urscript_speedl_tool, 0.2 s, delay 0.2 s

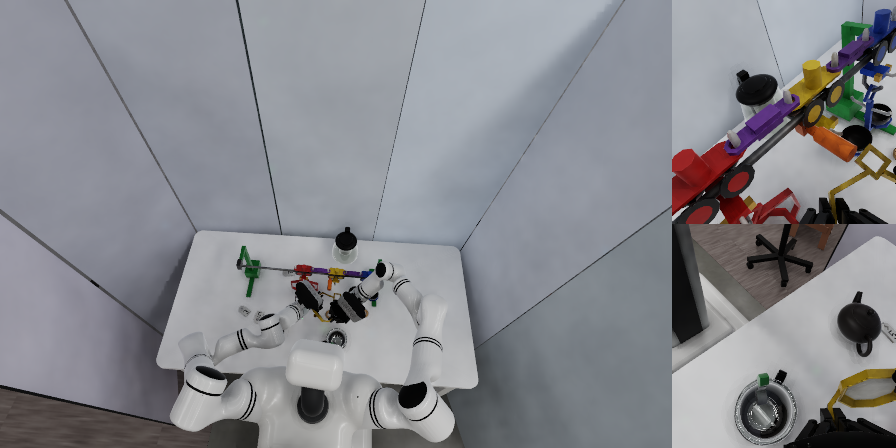R 20 1293 425, -52 83 -19, -64 -24 73, 4. L -28 1269 504, 40 70 59, 65 24 -73, 4. Camera 1409, 2 84 54, 100 -3 0

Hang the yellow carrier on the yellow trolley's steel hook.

speedl(in_tool([-0.003, -0.001, 0.000, 0.00, 0.00, 0.00]), a=5) # right
rq_move(255) # right
speedl(in_tool([0.002, 0.001, 0.000, -0.01, 0.04, -0.03]), a=5) # left
rq_move(172) # left
